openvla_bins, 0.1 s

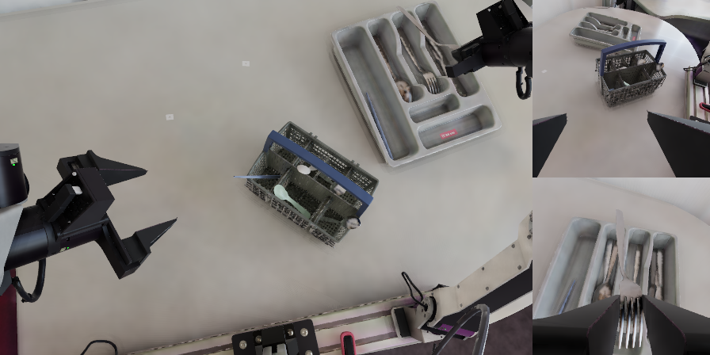R 380 -247 666, -15 -31 94, 88 -48 -2, 22. L -157 29 476, 59 -21 78, 57 79 -22, 87. Camera 761, 0 -26 -97

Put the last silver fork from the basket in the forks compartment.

131 127 138 129 122 138 0 128 128 128 128 128 128 255
